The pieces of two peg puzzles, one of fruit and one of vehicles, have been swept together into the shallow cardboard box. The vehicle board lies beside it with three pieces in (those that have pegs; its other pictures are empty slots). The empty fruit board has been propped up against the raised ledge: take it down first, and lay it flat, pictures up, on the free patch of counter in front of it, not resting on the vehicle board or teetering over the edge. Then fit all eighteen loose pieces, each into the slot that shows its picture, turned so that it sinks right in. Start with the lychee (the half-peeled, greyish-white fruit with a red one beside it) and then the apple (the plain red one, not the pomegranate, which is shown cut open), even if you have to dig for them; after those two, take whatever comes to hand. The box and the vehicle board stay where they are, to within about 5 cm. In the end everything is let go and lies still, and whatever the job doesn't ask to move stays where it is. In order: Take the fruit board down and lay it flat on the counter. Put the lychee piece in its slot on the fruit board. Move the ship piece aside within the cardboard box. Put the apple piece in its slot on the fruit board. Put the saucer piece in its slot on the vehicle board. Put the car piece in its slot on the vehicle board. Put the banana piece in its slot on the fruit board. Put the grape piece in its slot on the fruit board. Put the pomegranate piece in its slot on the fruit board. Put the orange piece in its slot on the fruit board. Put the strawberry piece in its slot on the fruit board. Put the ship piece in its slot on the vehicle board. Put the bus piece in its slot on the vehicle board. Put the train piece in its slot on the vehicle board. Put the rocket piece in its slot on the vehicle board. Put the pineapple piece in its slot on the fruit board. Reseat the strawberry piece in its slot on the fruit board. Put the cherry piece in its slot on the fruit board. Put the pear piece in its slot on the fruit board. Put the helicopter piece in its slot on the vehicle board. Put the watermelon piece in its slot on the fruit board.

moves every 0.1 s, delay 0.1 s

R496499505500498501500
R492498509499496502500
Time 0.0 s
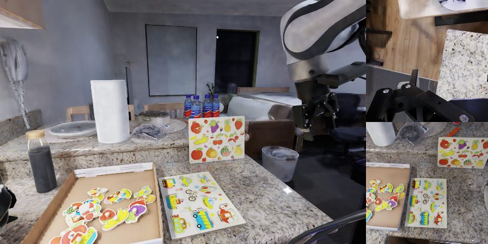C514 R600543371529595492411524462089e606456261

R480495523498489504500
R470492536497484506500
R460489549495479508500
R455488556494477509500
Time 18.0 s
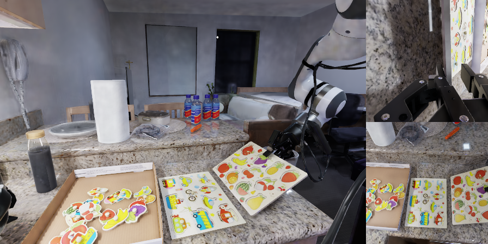C514 R582577408423561480440421489029e599459336

R512540509502499502507
R510539511
R508537512502500503500
R506536512502501503500
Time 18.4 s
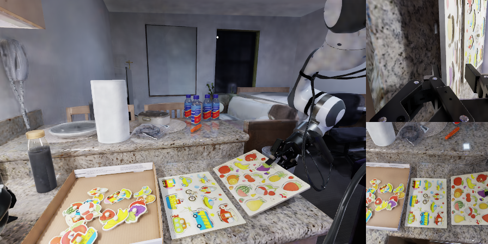C514 R586587408424561479440421489038e599463342

R512528513502501503500
R518520514503501503500
R522512515503501503500
R523507515503500503500
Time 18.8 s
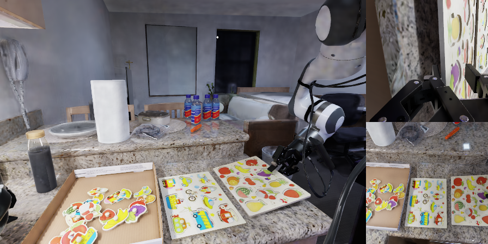C514 R590594409424562479439421490038e600468348

R517505512502500504500
R512504508501499504500
R506498504501498504500
R503493502501498503500
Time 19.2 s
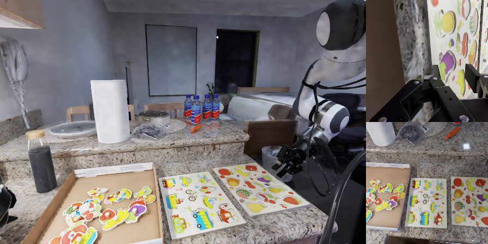C514 R595594412424562482439422490038e602469349

R501482500502498499500
R499471499503498494500
R496465498505498485495
R492464496507499477495
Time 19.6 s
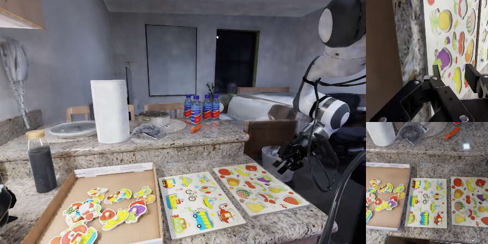C514 R596590413426565481436424487037e601467346

R488466493508500473493
R485468489509500472500
R487474487508500475494
R490479486508501478500
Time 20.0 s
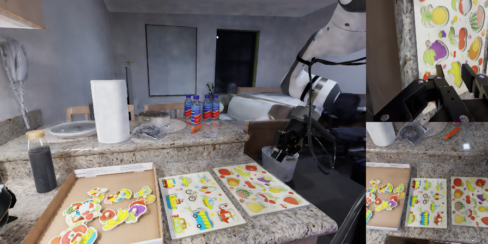C514 R594579415448584485418446481029e597457331

R494488487506501485500
R497494488504501490500
R499500490502501495500
R501504492501500497500
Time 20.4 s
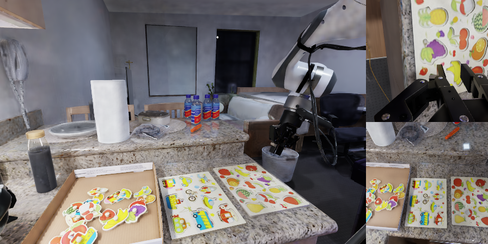C514 R592573413463592491410462478027e597451318

R500506494
R500506495
R499506496
R499505496
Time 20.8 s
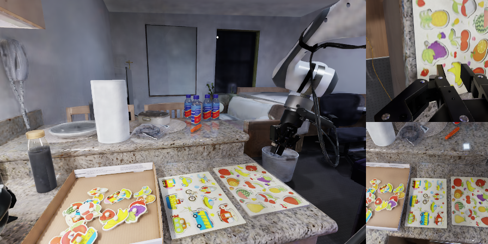C514 R592573412464593491410463478027e598451316

R499504497
R500503498
hold
hold
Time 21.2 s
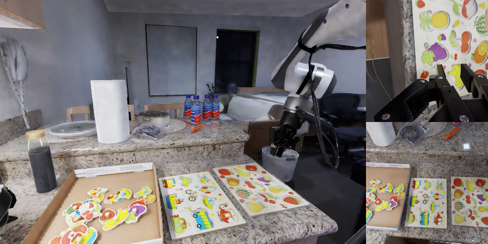C514 R591575412465593491410464478027e597451316

hold
hold
hold
hold
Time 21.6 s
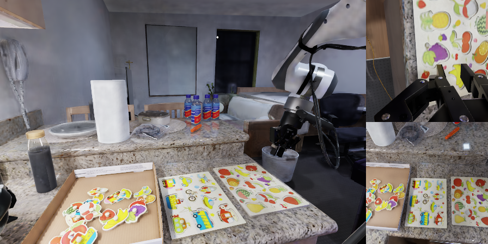C514 R592575412465593491409464478027e597451316

hold
R493500498
R487501496501498500500
R469502491502494499500
R453503487504491498500
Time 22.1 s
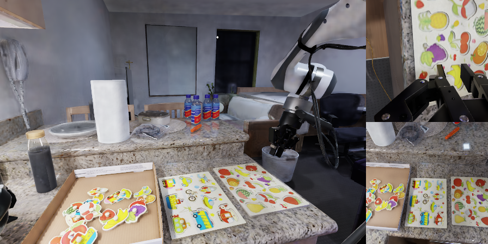C514 R590575411465593491410464476027e597451315

R436504483506488497500
R425505479506486496500
R421505477507485496500
R421505476507485496500
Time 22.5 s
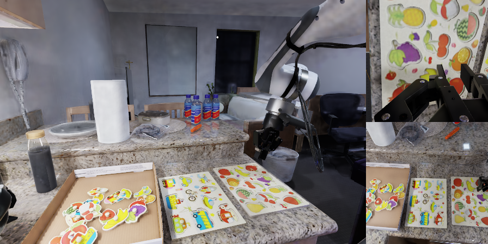C514 R571576407469595492413468463027e595450312

R422505476506485496500
R424506477506485497500
R424506478506485497500
R424507479505484496500
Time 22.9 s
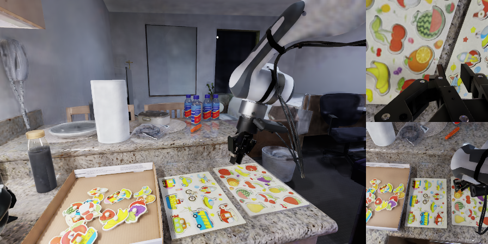C514 R546577400474596493419475447027e591449308

R424508480505484496500
R423510482504484495500
R421512485504485495500
R418513488503485495500
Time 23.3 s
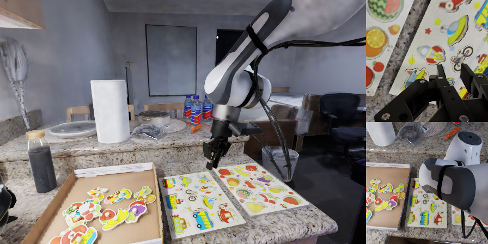C514 R523578391479598496429482432027e586450308

R416514489503484496500
R415515490502484495500
R415516490502484495500
R414516490502485495500
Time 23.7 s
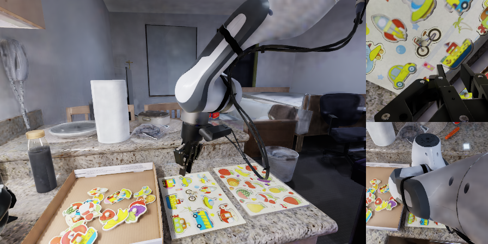C514 R499579384484599498442489419027e578452312

R413517489501484495500
R413517488500484494500
R414517487500484493500
R414517487500484492500
